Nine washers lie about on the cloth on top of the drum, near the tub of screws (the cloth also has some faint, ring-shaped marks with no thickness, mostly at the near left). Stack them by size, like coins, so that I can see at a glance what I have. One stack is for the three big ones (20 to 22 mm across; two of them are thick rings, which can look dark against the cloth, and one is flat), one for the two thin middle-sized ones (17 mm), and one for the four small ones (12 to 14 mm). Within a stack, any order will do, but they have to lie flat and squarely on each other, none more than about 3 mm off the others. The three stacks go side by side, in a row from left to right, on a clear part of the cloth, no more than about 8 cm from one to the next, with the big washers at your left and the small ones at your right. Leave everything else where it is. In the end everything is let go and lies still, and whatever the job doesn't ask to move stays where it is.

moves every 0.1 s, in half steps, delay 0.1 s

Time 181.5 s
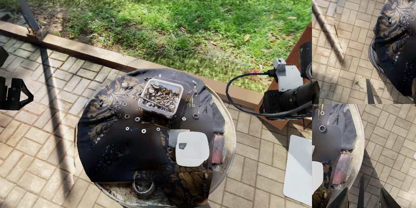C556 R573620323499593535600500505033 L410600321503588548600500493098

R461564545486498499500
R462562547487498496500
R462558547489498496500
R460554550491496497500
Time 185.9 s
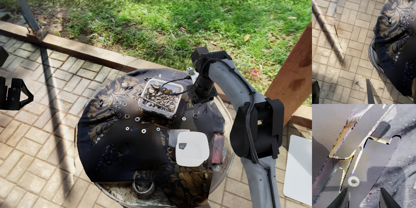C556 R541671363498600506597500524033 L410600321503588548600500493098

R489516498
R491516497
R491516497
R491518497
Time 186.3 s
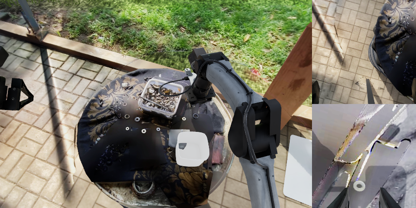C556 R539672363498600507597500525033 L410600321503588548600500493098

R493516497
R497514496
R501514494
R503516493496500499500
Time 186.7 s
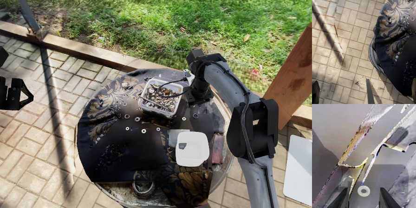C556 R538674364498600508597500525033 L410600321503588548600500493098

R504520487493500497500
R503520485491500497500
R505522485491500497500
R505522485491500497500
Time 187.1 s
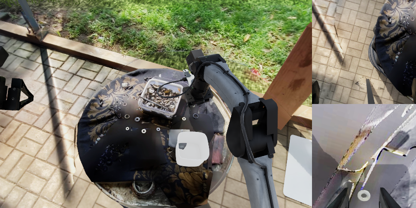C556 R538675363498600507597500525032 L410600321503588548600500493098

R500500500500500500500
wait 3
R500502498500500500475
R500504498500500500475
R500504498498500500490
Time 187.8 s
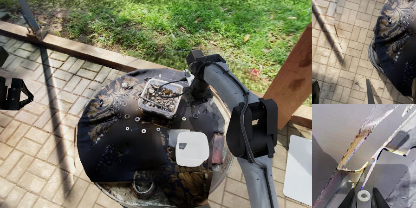C556 R538675364498600508597500525011 L410600321503588548600500493098

R501504496
R501504496
R501504496
R501474494502500500504
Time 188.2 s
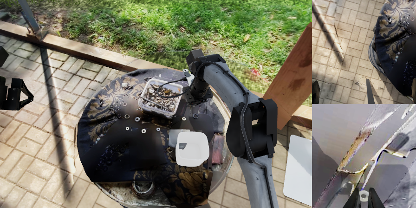C556 R538675364498600508597500525011 L410600321503588548600500493098

R503446491504500501500
R504404487509500503500
R504360487515500503500
R489330482525498506500
R485356495528498507500
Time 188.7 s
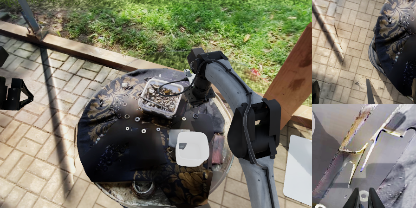C556 R538665361498600507597500525011 L410600321503588548600500493098

R479368473523494506500
R472426446509488503500
R460466426500482498500
R454480423498478498500
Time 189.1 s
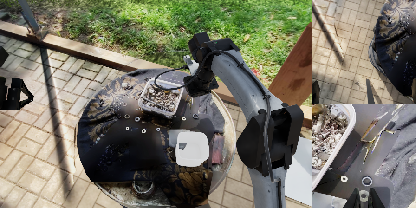C556 R533651355495599515596500529011 L410600321503588548600500493098

R452486423498476498500
R456488425500476498500
R458488426502476500500
R456490425502476500500
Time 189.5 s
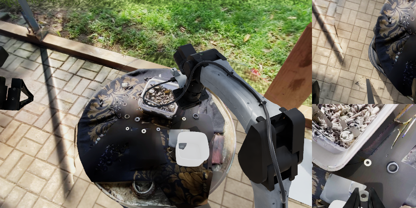C556 R523654344495599511592500540011 L410600321503588548600500493098

R458492422500476498500
R458494424500476498500
R458496426500476498500
R460496426500476500500
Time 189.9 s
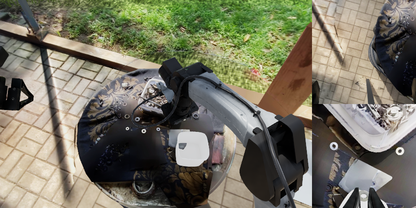C556 R514656332495600508586500551011 L410600321503588548600500493098

R460494426500478500500
R460498426500476500500
R459502428500476500500
R463506429498476500500
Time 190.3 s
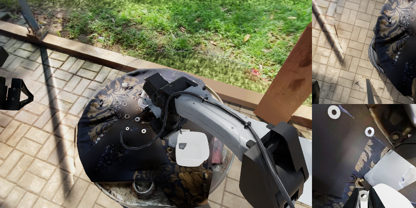C556 R506659321495600506579500562011 L410600321503588548600500493098

R473526450500484500500
R483538473502492502500
R493538485
R495534495
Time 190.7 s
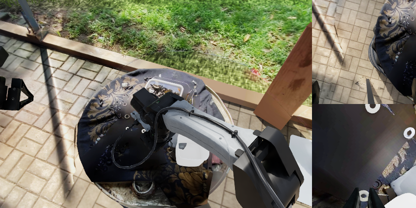C556 R500665316494600507574500567011 L410600321503588548600500493098

R492534499495498497500
R490536502495498497500
R489524506
R486508511
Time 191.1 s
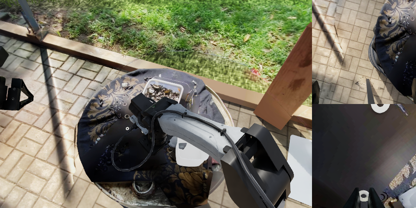C556 R499671316496600504574500567011 L410600321503588548600500493098

R484502513
R484504511
R487510506
R487510506
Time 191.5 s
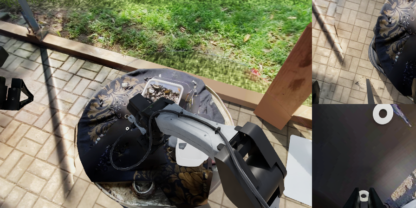C556 R497673318495600505574500568011 L410600321503588548600500493098

R487510506500498502500
R489504506
R492500503
R494496503
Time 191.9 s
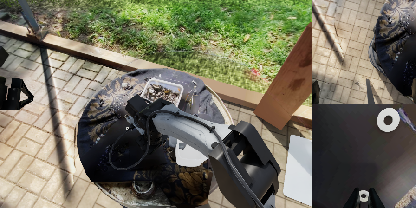C556 R496674318496600505574500568011 L410600321503588548600500493098

R494496503
R494496503
R494496503
R494496503
R494496501
R494496501
R496496501
R496496501
R496496501
R496496501
R496496501
R496496501
R496496503
R498498502
R498498502
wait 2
R500498500500498500515
R500498500500498500515
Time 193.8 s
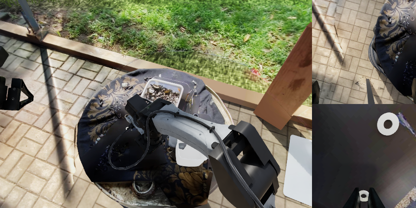C556 R495674319495600505574500568016 L410600321503588548600500493098

R500498500500498500509
hold
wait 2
R504468497
R505438495
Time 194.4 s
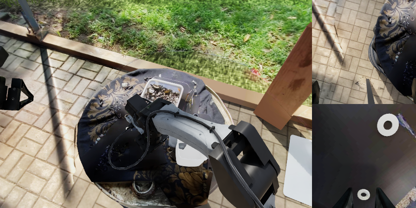C556 R496673318496600505573500568025 L410600321503588548600500493098

R526404508502496500507
R543380523505490503507
R557388536507486505500
R570406550507484507500
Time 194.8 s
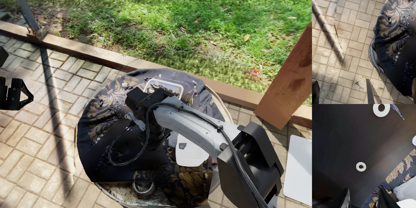C556 R501661319499600501570500571032 L410600321503588548600500493098

R577432547505480503500
R556456529502482502500
R554456527502480502500
R560448530502480502500
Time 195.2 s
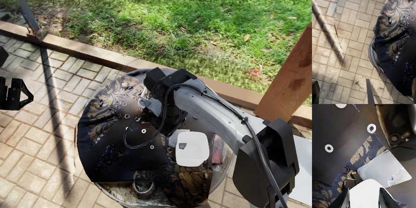C556 R511655325500600501565500576032 L410600321503588548600500493098

R574444538502480502500
R559456532503484504500
R558462528502482502500
R562462528500480500500
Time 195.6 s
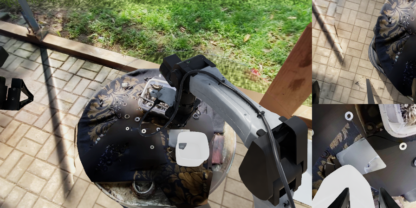C556 R521649331500600501559499581032 L410600321503588548600500493098

R573460534498478498500
R558474530500484500500
R558508530498482498500
R564530527493480495500
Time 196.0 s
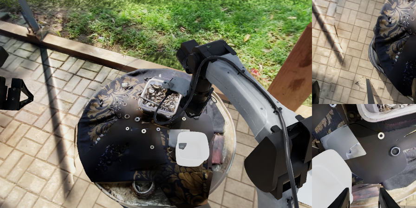C556 R530643336500600502552498585032 L410600321503588548600500493098

R565534525491482494500
R548554518495488495500
R526572508497492496500
R515586491493496497500
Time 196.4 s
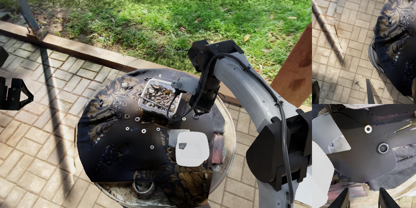C556 R536650341500600502546498589032 L410600321503588548600500493098

R515562479491498495500
R500544488493496497500
R487536498495494497500
R482540501493492497500
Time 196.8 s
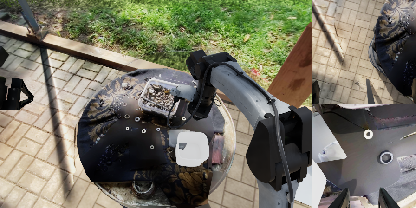C556 R536657341500600501544499590032 L410600321503588548600500493098

R480540500493492497500
R481530505498494498500
R485516509
R488514510500498498500
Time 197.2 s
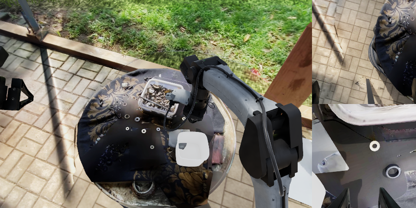C556 R533662341501600499541501591032 L410600321503588548600500493098

R493514507
R494518503
R496518503
R494518503500498498500
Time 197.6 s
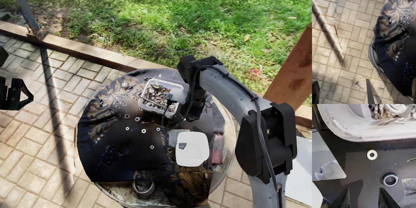C556 R531664343501600499540501591032 L410600321503588548600500493098

R496516503
R498514500
R502512498
R502512498
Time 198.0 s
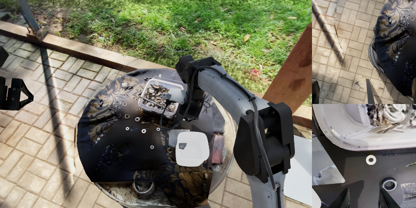C556 R530664344501600500540500592032 L410600321503588548600500493098

R504512497
R504510497
R504510497
R502510498
R502510498
R502510498
R502508498
R502508498
R502508498
R502506498
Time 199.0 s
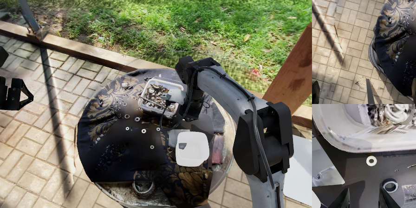C556 R530665344501600499540500592032 L410600321503588548600500493098

R501504496
R501504496
R501504496
R501504496
R501504496
R501504496
R503504495
R504504497
R504504497
R503504495
R503504495
R503504495
R499518504
R495530509
R494536513
R496522511
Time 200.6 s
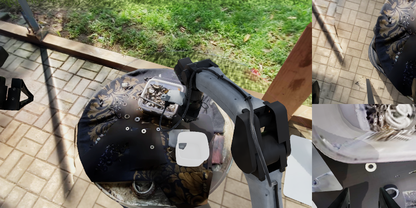C556 R530670344502600498540502592032 L410600321503588548600500493098

R494510513500502500500
R493502518
R493504516
R494506511
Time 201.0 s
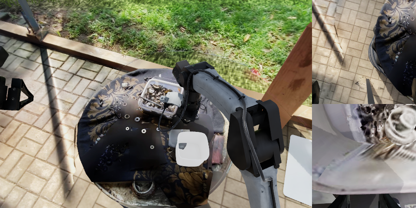C556 R529672345502600497539502592032 L410600321503588548600500493098

R494508511
R492506514
R492508514
R494504511
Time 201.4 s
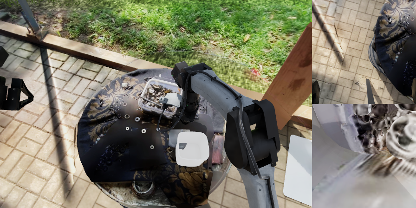C556 R529674346502600497539502592032 L410600321503588548600500493098

R495500509
R497500507
R497500507
R497502507
R497500507
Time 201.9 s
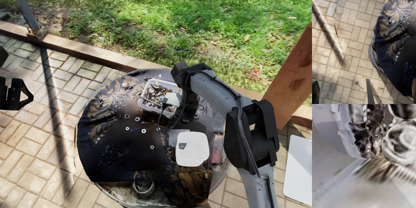C556 R528675347502600497539502592032 L410600321503588548600500493098

R497500505
R499500504
hold
hold
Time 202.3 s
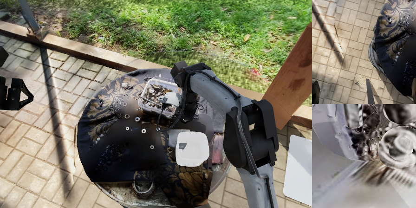C556 R528675347502600498539502592032 L410600321503588548600500493098

R498502502500504500490
R498504502500504500490
R500504500500504500481
R500504500500504500485
